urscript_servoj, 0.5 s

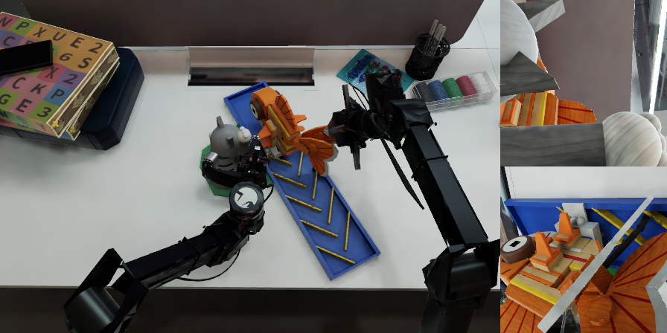R joints 10 116 112 -53 -22 89, 493 -152 176, 41 45 -79, -84 -16 -52, 0. L joints -46 111 65 46 -41 -82, 455 6 199, 100 -7 -4, 3 -13 99, 0. Camera 5 1 938, 47 2 -88, 0 -100 -2
servoj([0.1763, 2.0235, 1.9632, -0.9291, -0.3786, 1.5523]) # right
rq_move(255) # right
servoj([-0.7943, 1.9333, 1.1351, 0.7984, -0.7094, -1.4365]) # left
rq_move(255) # left

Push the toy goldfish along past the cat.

servoj([0.2590, 1.8558, 1.7179, -0.8352, -0.3358, 1.6149]) # right
